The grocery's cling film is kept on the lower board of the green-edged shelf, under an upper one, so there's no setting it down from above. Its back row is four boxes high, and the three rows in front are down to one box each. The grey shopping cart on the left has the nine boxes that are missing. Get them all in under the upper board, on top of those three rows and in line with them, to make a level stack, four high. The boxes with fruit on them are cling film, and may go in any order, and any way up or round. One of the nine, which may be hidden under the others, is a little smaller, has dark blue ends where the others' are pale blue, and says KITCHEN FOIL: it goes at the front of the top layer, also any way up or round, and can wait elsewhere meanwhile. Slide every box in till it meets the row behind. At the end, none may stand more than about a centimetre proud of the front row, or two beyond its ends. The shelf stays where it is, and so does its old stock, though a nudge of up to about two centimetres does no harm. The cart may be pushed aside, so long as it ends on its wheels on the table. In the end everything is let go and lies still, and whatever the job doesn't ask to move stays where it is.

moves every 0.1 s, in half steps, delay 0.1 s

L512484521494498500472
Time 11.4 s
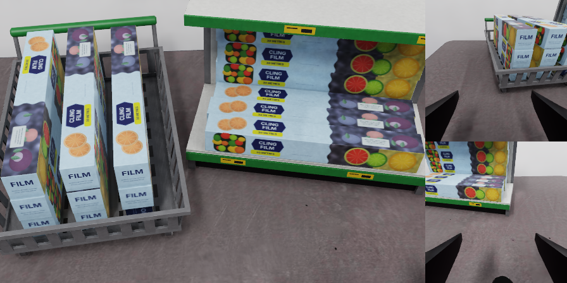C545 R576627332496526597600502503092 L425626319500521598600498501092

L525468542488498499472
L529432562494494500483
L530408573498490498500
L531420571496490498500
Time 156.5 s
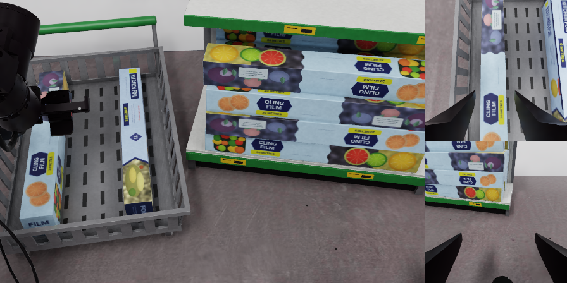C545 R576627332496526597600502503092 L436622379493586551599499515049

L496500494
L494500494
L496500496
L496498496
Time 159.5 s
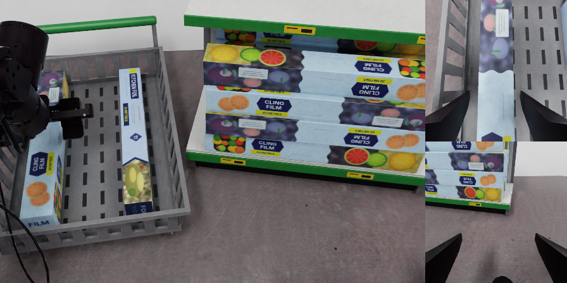C545 R576627332496526597600502503092 L433634389492586550599500517063

hold
hold
L500500500500500500460
L500500500500500500460
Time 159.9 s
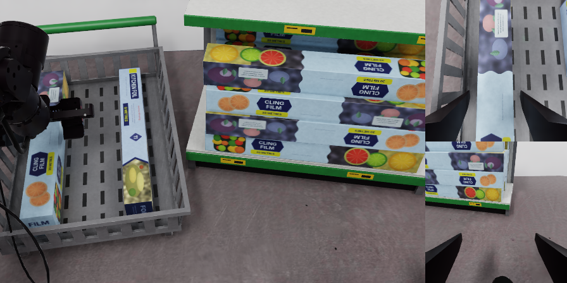C545 R576627332496526597600502503092 L433634389492586550599499517057

L500500500500500500460
L500500500500500500462
L500500500500500500464
L500500500500500500464
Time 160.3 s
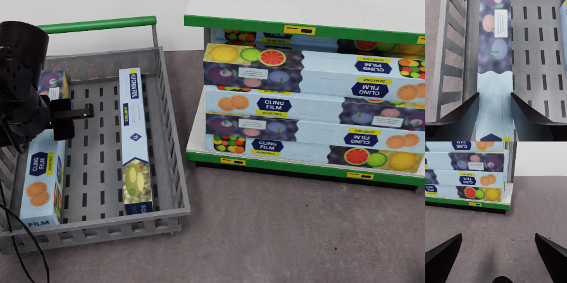C545 R576627332496526597600502503092 L433634389492586550599499517037

L500500500500500500464
L500498500
L500496500
L500484500
L500470500
L500442500
L500422502
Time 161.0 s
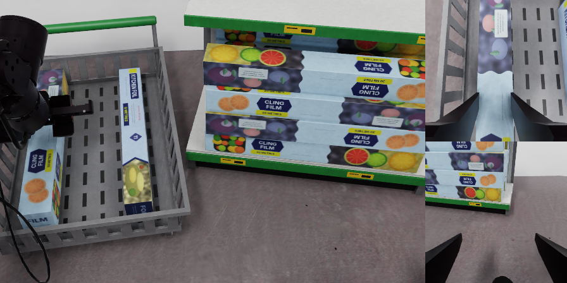C545 R576627332496526597600502503092 L434632389492587549599499517037

L500422496
L501436488
L501456484
L499460490
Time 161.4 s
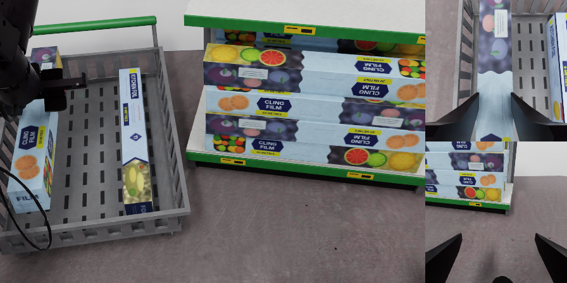C545 R576627332496526597600502503092 L433621389492587549599500517037

L500470496
L500478498
L500484498
L500484500
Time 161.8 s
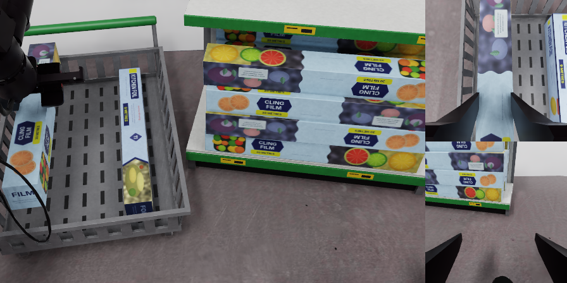C545 R576627332496526597600502503092 L433618388492587548599500516037

L500484500
L500484500
L500486500
L500494502
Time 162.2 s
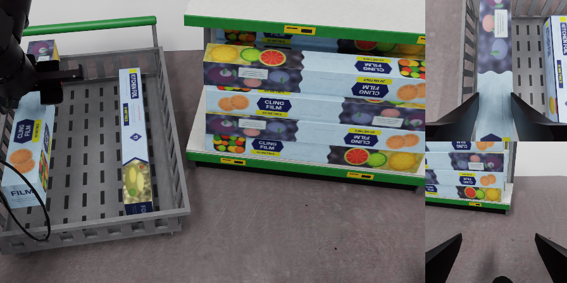C545 R576627332496526597600502503092 L433617388492587549599499516037

L498496502
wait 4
L511488485506508506490
L525476468513516513490
L535466459517524517490
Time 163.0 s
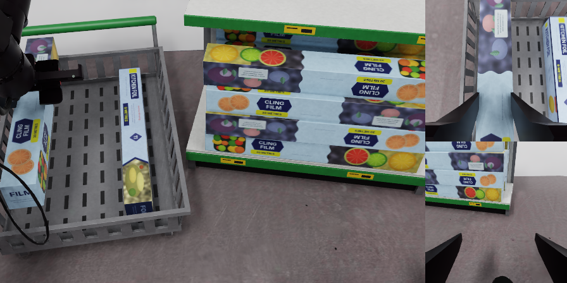C545 R576627332496526597600502503092 L434615386491585552599501515037

L537466463519526519490
L535468459520526522490
L538470455522528524490
L542468455522530524490
